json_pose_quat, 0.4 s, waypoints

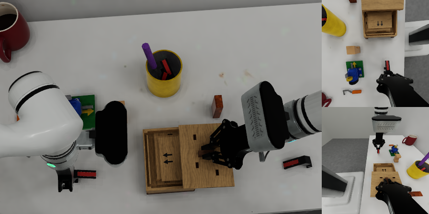R 303 -74 82, 2 63 -78, 100 -5 -1, 10. L 293 193 54, 0 13 -99, -100 3 1, 16. Camera 101 35 795, 39 -4 -92, -9 -100 0
{"right": {"position": [0.303, -0.074, 0.082], "rotation": [0.232, -0.683, -0.651, -0.239], "gripper": 0.010}, "left": {"position": [0.293, 0.193, 0.054], "rotation": [0.044, -0.695, 0.716, 0.047], "gripper": 0.016}}

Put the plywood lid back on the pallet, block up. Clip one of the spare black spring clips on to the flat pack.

{"right": {"position": [0.312, -0.002, 0.078], "rotation": [0.233, -0.675, -0.657, -0.242], "gripper": 0.000}, "left": {"position": [0.292, 0.148, 0.044], "rotation": [-0.121, -0.690, 0.704, -0.114], "gripper": 0.000}}
